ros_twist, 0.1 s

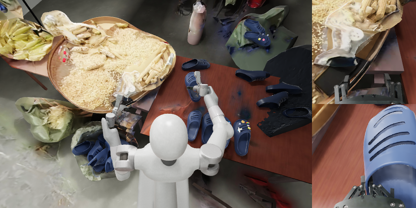R 684 -212 129, 60 26 -75, 17 -96 -20, 6. L 462 317 203, 78 -22 -58, -27 -96 0, 70. Camera -155 39 1390, 47 3 -88, 3 -100 -2

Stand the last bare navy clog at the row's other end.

right_twist: {linear: {x: 0.000, y: 0.000, z: 0.000}, angular: {x: 0.00, y: 0.00, z: 0.00}}
right_gripper: {position: 0.000}
left_twist: {linear: {x: 0.000, y: 0.000, z: 0.000}, angular: {x: 0.00, y: 0.00, z: 0.00}}
left_gripper: {position: 0.070}
